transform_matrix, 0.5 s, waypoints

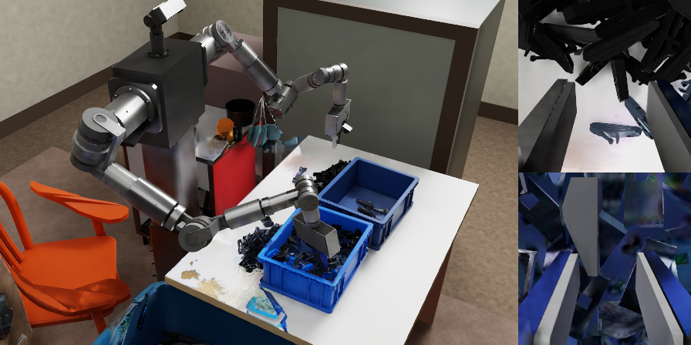R 609 -177 102, 22 7 -97, 83 -54 15, 22. L 507 396 183, 1 0 -100, -12 -99 0, 28. Camera 874 -1473 1332, -28 78 -56, 94 34 0
right matrix: 0.515 0.829 0.217 0.609 0.840 -0.539 0.068 -0.177 0.173 0.147 -0.974 0.102; gripper: 0.022
left matrix: 0.992 -0.125 0.009 0.507 -0.125 -0.992 0.000 0.396 0.009 -0.001 -1.000 0.183; gripper: 0.028

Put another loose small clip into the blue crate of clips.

right matrix: 0.513 0.831 0.216 0.605 0.841 -0.537 0.067 -0.176 0.172 0.147 -0.974 0.145; gripper: 0.023
left matrix: 0.992 -0.125 0.008 0.507 -0.125 -0.992 0.001 0.395 0.008 -0.002 -1.000 0.183; gripper: 0.029
